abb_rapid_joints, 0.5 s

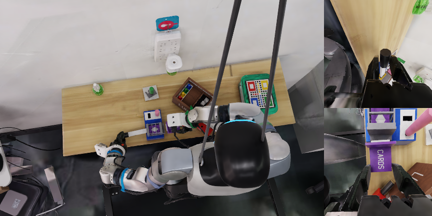R joints -64 0 88 19 44 48 12, 176 112 60, -6 43 -90, 99 12 -1, 42. L joints 8 28 61 42 -80 70 0, 138 338 50, 73 -9 -67, 68 14 72, 20. Camera -71 178 1220, 27 0 -96, 0 -100 0
T_ROB_R: MoveAbsJ [-63.7,-0.5,87.6,19.1,44.1,48.5,12.2], vmax, fine, tool0;
T_ROB_R: g_MoveTo 42.5;
T_ROB_L: MoveAbsJ [8.4,27.6,61.3,42.4,-79.7,69.8,0.0], vmax, fine, tool0;
T_ROB_L: g_MoveTo 19.8;

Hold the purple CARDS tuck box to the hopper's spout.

T_ROB_R: MoveAbsJ [-63.7,3.2,86.6,23.0,44.6,50.2,11.8], vmax, fine, tool0;
T_ROB_R: g_MoveTo 0.0;
T_ROB_L: g_MoveTo 0.0;
